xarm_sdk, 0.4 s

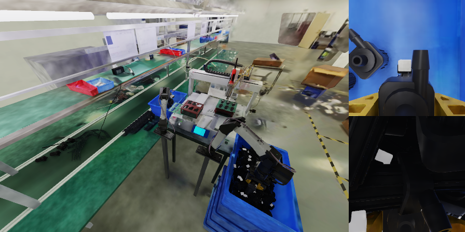R -153 -531 274, -19 -2 -98, -17 -98 5, 40. L 498 458 146, 43 5 -90, 2 -100 -4, 39. Camera -639 -262 1052, 66 38 -64, 50 -87 0
right.set_servo_cartesian([-153.4, -530.8, 273.8, 177.0, 10.4, -10.6])
right.set_gripper_position(358)
left.set_servo_cartesian([497.9, 458.3, 146.3, -177.4, -25.4, 0.3])
left.set_gripper_position(357)

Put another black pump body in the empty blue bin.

right.set_servo_cartesian([-154.1, -523.9, 233.7, 181.2, 8.5, -9.4])
right.set_gripper_position(255)
left.set_servo_cartesian([490.8, 446.5, 99.0, -180.6, -22.9, 1.6])
left.set_gripper_position(243)
